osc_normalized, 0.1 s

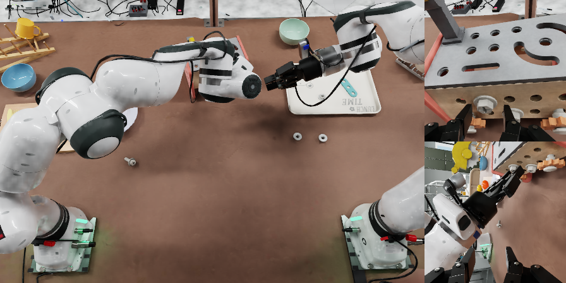R 434 -182 227, -17 93 -32, 15 -30 -94, 45. L 547 7 119, 65 31 -69, 27 -95 -18, 44. Camera -188 -2 1049, 44 2 -90, -1 -100 -2

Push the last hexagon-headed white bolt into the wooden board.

[-0.089, 0.006, -0.019, -0.031, 0.006, 0.019, -0.21, -0.064, -0.030, 0.042, 0.000, 0.000, 0.000, 0.01]
